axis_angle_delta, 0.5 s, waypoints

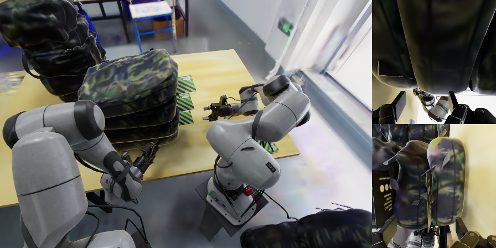R 435 -486 112, 43 90 1, 0 1 -100, 88. L 391 -125 145, 45 -89 -1, 1 0 100, 67. Camera -136 54 1000, 50 -36 -79, -58 -81 0

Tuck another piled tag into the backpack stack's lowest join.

right position: 0.0 0.0 0.0; rotation: 0.71 0.23 -0.66 0.2; gripper: 8.8
left position: 0.0 0.2 0.4; rotation: 0.28 -0.96 0.03 0.7; gripper: 6.6
